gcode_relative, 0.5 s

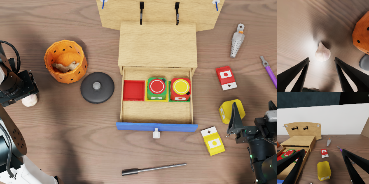R 242 -245 193, 100 5 -7, 5 -100 -3, 91. L 319 406 64, 6 4 -100, 45 -89 -1, 65. Camera 11 34 915, 35 2 -94, 1 -100 -2

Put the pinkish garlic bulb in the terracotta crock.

T2 G91 G1 X-3.7 Y-3.9 Z-25.6 A7.1 B-15.3 C-1.4 S66.1
